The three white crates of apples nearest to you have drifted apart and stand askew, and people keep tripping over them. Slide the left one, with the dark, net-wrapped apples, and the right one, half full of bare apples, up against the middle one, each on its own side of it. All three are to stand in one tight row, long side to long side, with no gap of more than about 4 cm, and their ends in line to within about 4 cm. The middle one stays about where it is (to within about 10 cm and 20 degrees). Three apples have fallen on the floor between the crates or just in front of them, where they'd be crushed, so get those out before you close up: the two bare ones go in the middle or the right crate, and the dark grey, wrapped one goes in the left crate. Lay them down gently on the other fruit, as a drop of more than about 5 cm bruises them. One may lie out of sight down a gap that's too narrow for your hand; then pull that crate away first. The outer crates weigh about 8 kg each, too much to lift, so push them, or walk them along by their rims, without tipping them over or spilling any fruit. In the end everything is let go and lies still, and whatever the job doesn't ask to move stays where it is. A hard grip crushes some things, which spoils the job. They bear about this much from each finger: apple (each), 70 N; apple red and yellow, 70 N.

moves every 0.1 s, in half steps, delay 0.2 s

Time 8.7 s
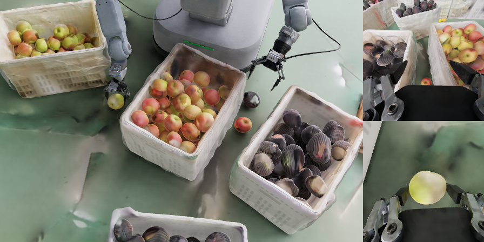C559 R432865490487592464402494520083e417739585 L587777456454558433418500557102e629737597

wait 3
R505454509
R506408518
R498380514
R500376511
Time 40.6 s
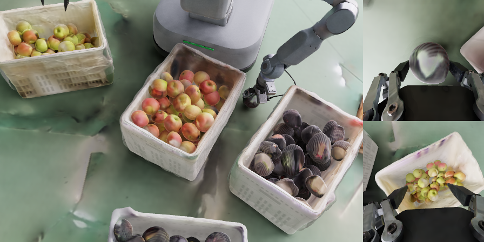C559 R369772551484593465403492522101e428628601 L603866498490599506402491483085e657713496

L495500496499500502460
L496500498
L496500498
L497500497
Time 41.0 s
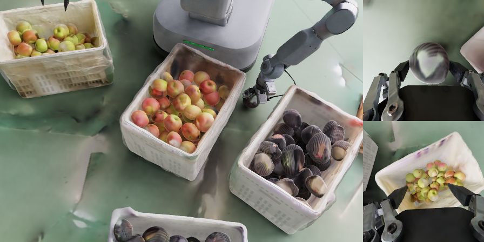C559 R369772551484593465403492522101e428628601 L603866498490599506402491483085e657712497

L497500497
L496498498
L496498498
L497500497
L497500497
L496500498
L500454496
L501410492
L504388486498498499490
L497386488498498499490
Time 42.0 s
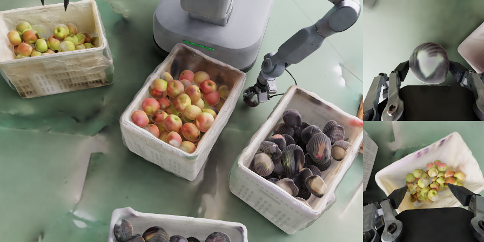C559 R369772551484593465403492522101e428628601 L605858497490599505402491482085e660706499

L496388483498498499490
L497388477496498498490
L500390470495496496490
L499392467495496496490
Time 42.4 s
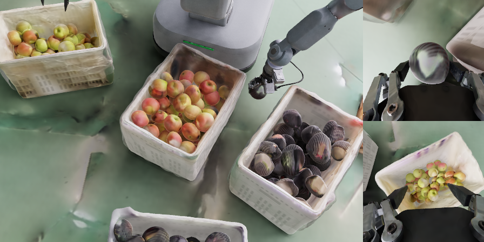C559 R369772551484593465403492522101e428628601 L606836493492600504402493481085e667691508

L501394457493496497490
L503396451492494494490
L506400444490492492490e505456535
L502404438490492493490e503464525
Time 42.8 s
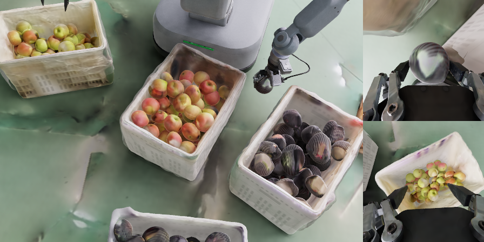C559 R369772551484593465403492522101e428628601 L608815486497600500403497477085e670680518

L513410434490492492490
L517414429489490491490
L523422414487488490490
L528430412489486489490
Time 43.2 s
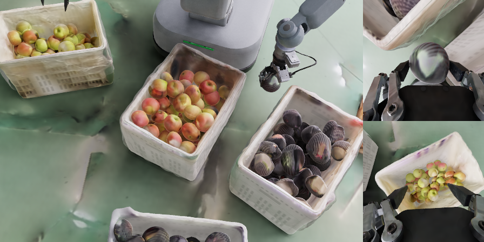C559 R369772551484593465403492522101e428628601 L609797473502600493405500470085e671676523

L536452415490484492490
L534472423490484493490
L539482434492484492490
L537494433494486493490
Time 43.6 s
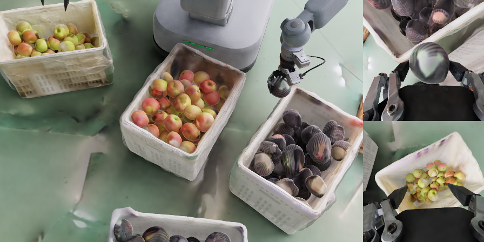C559 R369772551484593465403492522101e428628601 L615787457509599487408504460085e671678522

L541506433496484494490
L544512436496484494490
L539524438495486496490
L536534441495488496490
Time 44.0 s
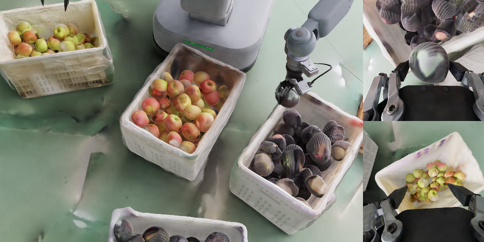C559 R369772551484593465403492522101e428628601 L622788445514598485413505451085e670683517

L533542447498490495490
L531548452500492496490
L526554454501492498490
L526554463501494498490
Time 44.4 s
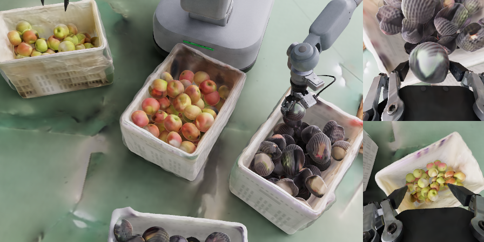C559 R369772551484593465403492522101e428628601 L627795433517597483416505446085e668688510

L520536478
L517530485
L511530483501498498490
L512530488
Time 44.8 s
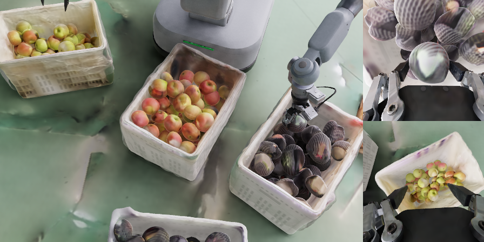C559 R369772551484593465403492522101e428628601 L629803426517597483417505444085e666693505

L511524489e494524493
L512520492e495522496
L509516495
L509512495
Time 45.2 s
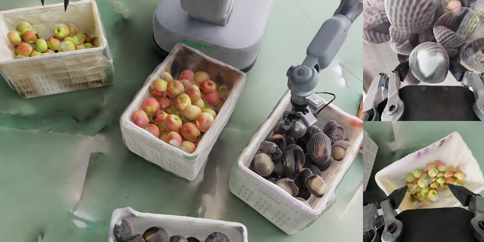C559 R369772551484593465403492522101e428628601 L630808424518597483418505444085e664697503

L507510494
L506510496
L508512497
L507512499
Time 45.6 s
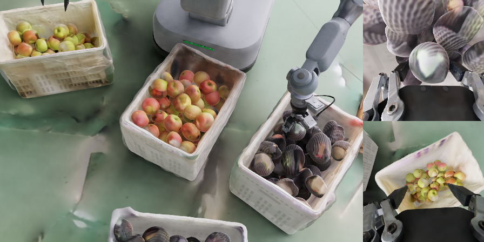C559 R369772551484593465403492522101e428628601 L630811422518597483418505443085e664699502

L508506501
L506502502
L506500502
L506500502
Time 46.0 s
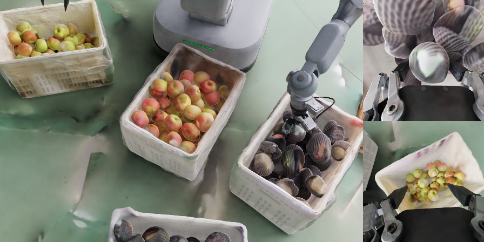C559 R369772551484593465403492522101e428628601 L631812422518597483418506443085e663700501

L504500502
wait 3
L502506501
L500510500
L500514500
L498510499
L500510500
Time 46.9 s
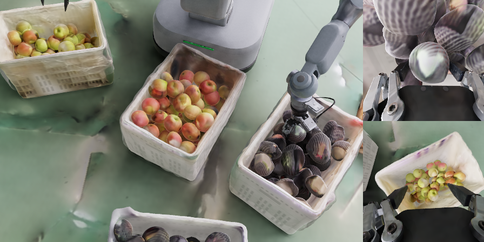C559 R369772551484593465403492522101e428628601 L631813422518597484418506444085e663700501

L500512500
L499514502
L500508500
L500508500
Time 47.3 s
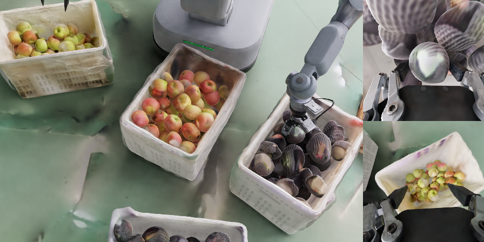C559 R369772551484593465403492522101e428628601 L631815422518597484418506443085e663701501

L500512500
L500514500
L500510500
L498510499
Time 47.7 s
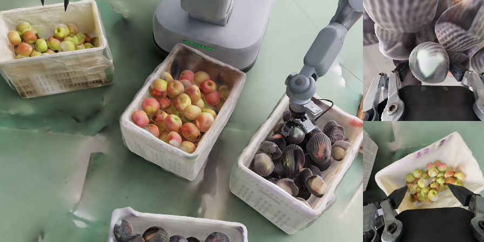C559 R369772551484593465403492522101e428628601 L631817422519597484418506443085e662702500

L500500500
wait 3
L499500502500500500514
L499500502500500500514
L499500502500500500513
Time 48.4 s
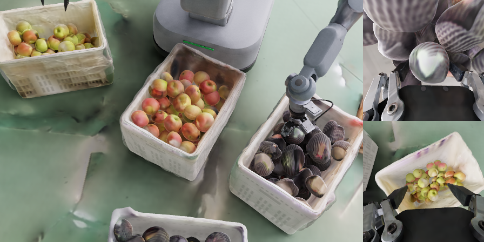C559 R369772551484593465403492522101e428628601 L631817422519597484418506443085e662702500

L499500502500500500505
hold
hold
hold
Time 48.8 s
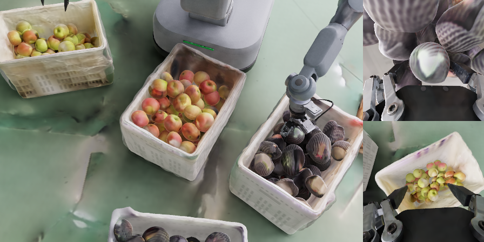C559 R369772551484593465403492522101e428628601 L631817422519597484418506443098e663700501

L496458509
L495414517501498503500
L499390523500494506495
L502396536500492506495
L512414559501490509488
L517428572502486512491
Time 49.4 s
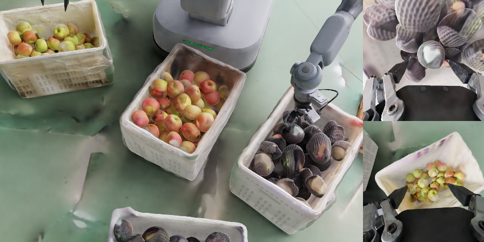C559 R369772551484593465403492522101e428628601 L632800429516598486420505440095e667691509

L525450574502484510486
L521468568502486510490
L522478566505488509494
L526480567504488506494
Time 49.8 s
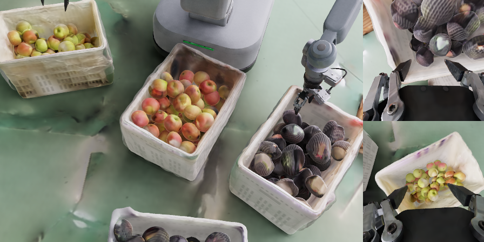C559 R369772551484593465403492522101e428628601 L636788443509599489427499432079e671678523

L521480563501486509495
L519480564500486511500
L516502559497490507500
L517522557492492503500
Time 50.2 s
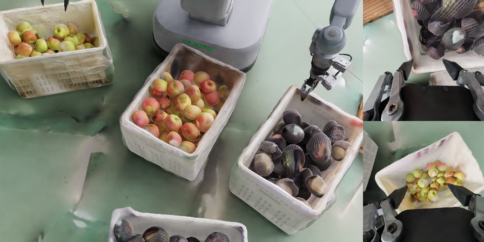C559 R369772551484593465403492522101e428628601 L642785457505600492434498425074e672677539

L519528558493494501500
L515546547
L510564533e500504506
L510568528e501508492
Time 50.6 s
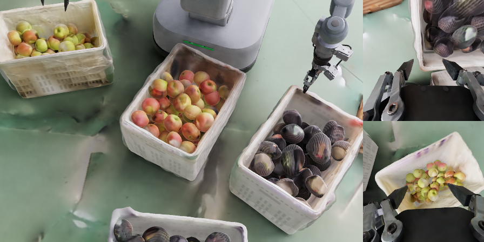C559 R369772551484593465403492522101e428628601 L645790467504599487437492423074e672678552

L507540514
L506532507
L506536500
L507538505
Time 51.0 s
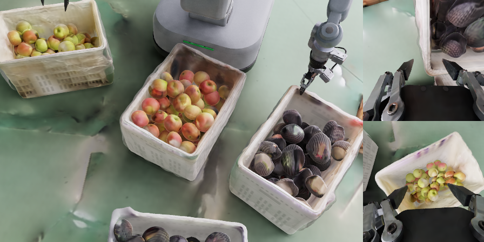C559 R369772551484593465403492522101e428628601 L646800470504599487437492423074e672679551

L507524505
L506520502
L506520500
L506518502e502514496
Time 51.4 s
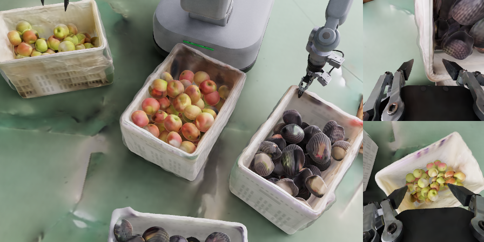C559 R369772551484593465403492522101e428628601 L646806470504599488437493423074e672680549

L506516502e502516501
L503514497
L503512497
L503512497
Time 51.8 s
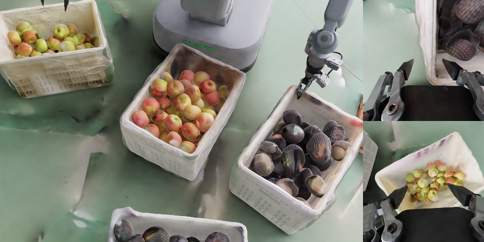C559 R369772551484593465403492522101e428628601 L646809471504599488437493423074e672681547

L503510497
L505506498
L503502497
L503500497
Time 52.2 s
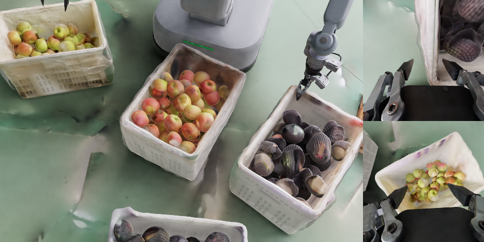C559 R369772551484593465403492522101e428628601 L646811471504599488437493423074e673681546

L503500497
L503500497
L503500497
hold
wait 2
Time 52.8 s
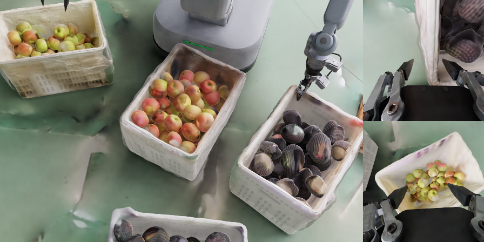C559 R369772551484593465403492522101e428628601 L646811471504599488437493423074e673682545

hold
L486500481
L471500466
L465496466497502501500
L471492475495502502500
L472490479
